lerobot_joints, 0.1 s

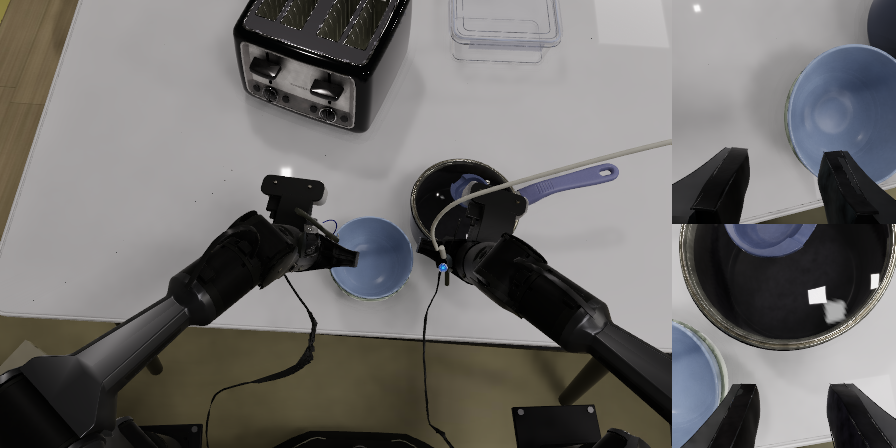R joints 37 82 -56 -20 51 66, 273 -137 145, 41 0 -91, -23 -97 -11, 34. L joints -44 86 -62 5 46 -31, 283 79 152, 36 -22 -91, -23 -96 14, 34. Camera -13 32 903, 40 2 -91, 2 -100 -1
{"right_j1.pos": 36.6, "right_j2.pos": 81.9, "right_j3.pos": -55.9, "right_j4.pos": -20.1, "right_j5.pos": 51.4, "right_j6.pos": 66.4, "right_grip.pos": 41, "left_j1.pos": -43.9, "left_j2.pos": 86.1, "left_j3.pos": -62.1, "left_j4.pos": 5.0, "left_j5.pos": 45.6, "left_j6.pos": -31.0, "left_grip.pos": 42}

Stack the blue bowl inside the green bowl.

{"right_j1.pos": 36.6, "right_j2.pos": 81.9, "right_j3.pos": -55.9, "right_j4.pos": -20.1, "right_j5.pos": 51.4, "right_j6.pos": 66.4, "right_grip.pos": 42, "left_j1.pos": -44.1, "left_j2.pos": 82.6, "left_j3.pos": -65.1, "left_j4.pos": 4.1, "left_j5.pos": 52.4, "left_j6.pos": -30.1, "left_grip.pos": 42}
